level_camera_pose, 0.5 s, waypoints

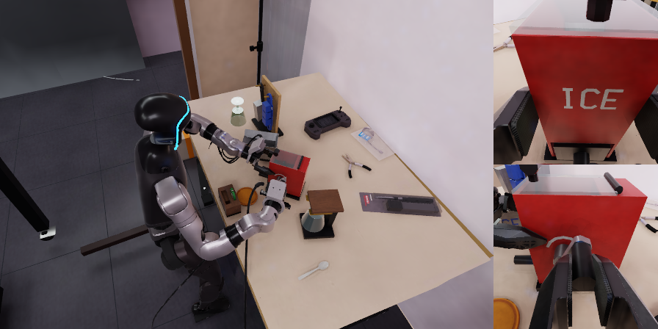R 117 834 597, 35 19 92, 93 -1 -36, 17. L 105 854 702, 91 21 -36, -37 0 -93, 70. Camera 965, 0 77 64, 100 0 0
R529708399535519592593499464017 L526713425591521464463500407070

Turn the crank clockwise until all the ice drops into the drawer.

R534723397536520591593500463000 L526713425591521464463500407029
